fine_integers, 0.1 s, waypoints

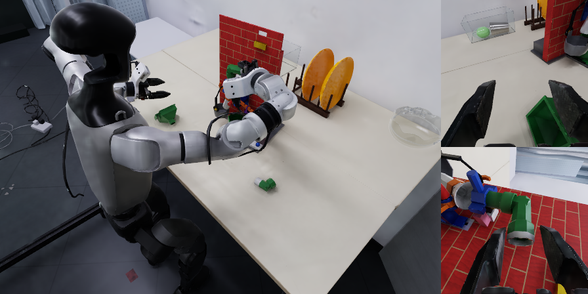R 386 -18 251, 31 92 -25, -6 28 96, 37. L 262 231 121, 95 -19 -26, -23 -96 -15, 59. Camera -118 -534 683, 44 54 -72, 77 -64 0
38550,-1799,25141,2011,22705,17248,3690,26223,23148,12074,24361,-4296,18957,5919

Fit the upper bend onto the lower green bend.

37645,-4736,26064,1964,22659,17223,3660,26282,23085,12099,24273,-4421,18996,6012
